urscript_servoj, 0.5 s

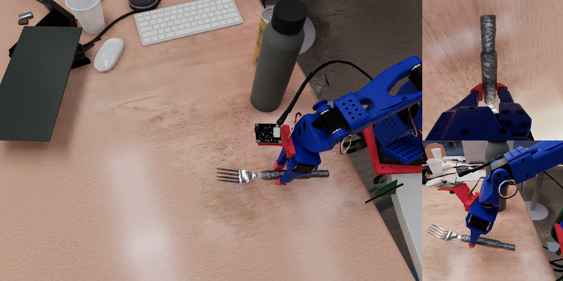R joints -24 13 12 47 74, 234 109 67, 30 16 -94, -10 99 13, 18. Camera 350 320 605, 3 -45 -89, -100 -7 0
servoj([-0.4117, 0.2210, 0.2144, 0.8164, 1.2895])
rq_move(214)

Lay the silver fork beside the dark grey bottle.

servoj([-0.1719, 0.1286, 0.4873, 0.6266, 1.4525])
rq_move(255)
